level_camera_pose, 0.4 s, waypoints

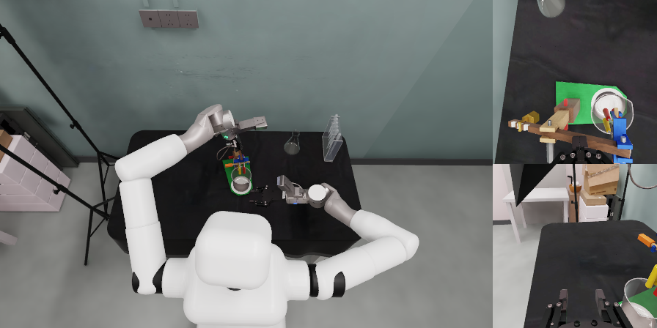R 46 1049 483, -96 26 9, 10 0 100, 37. L -7 975 684, 28 93 23, 23 17 -96, 0. Camera 1243, 1 85 52, 100 -2 0
R511762371404526509510500600037 L498744421528593523523517404000

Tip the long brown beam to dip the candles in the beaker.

L497735420527594523522517404040
